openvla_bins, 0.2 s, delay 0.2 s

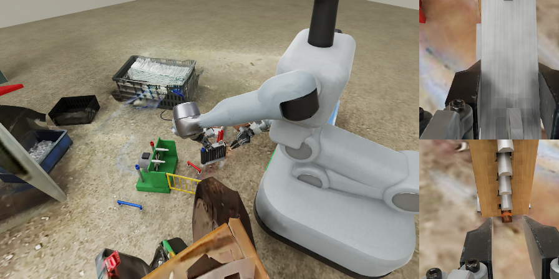R 141 47 1394, -77 62 19, -37 -66 66, 20. L 21 52 1330, 53 43 74, 38 66 -65, 29. Camera 1090, 0 -70 -71

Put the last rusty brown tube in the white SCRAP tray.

123 134 133 129 128 127 51 128 128 128 128 128 128 0
